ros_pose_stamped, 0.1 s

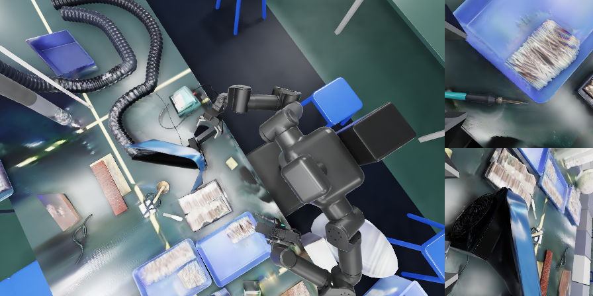R 252 -423 207, 73 34 -60, 40 -92 -3, 107. L 224 174 121, 13 -7 -99, -75 -66 -5, 88. Camera 341 -102 1505, -9 -16 -98, -85 52 0
right_pose: {position: {x: 0.2522, y: -0.4231, z: 0.2068}, orientation: {x: -0.876, y: -0.176, z: -0.437, w: 0.104}}
right_gripper: {position: 0.1066}
left_pose: {position: {x: 0.2243, y: 0.1741, z: 0.1211}, orientation: {x: 0.908, y: -0.412, z: 0.075, w: 0.006}}
left_gripper: {position: 0.0883}

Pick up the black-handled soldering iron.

left_pose: {position: {x: 0.2113, y: 0.1690, z: 0.1156}, orientation: {x: 0.901, y: -0.431, z: 0.051, w: 0.005}}
left_gripper: {position: 0.0873}
